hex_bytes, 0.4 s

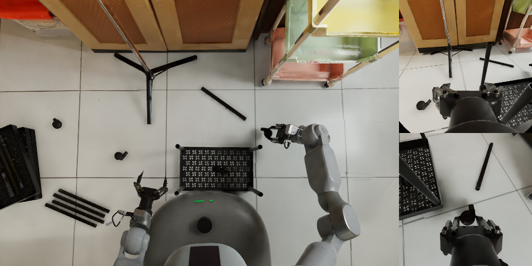R 302 1429 149, -43 89 13, 30 0 96, 44. L -223 1258 -41, 12 57 81, 99 2 -16, 97. Camera 1492, -2 99 10, 100 2 0

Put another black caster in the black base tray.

7063785E885689876CFFF800800800800800800000
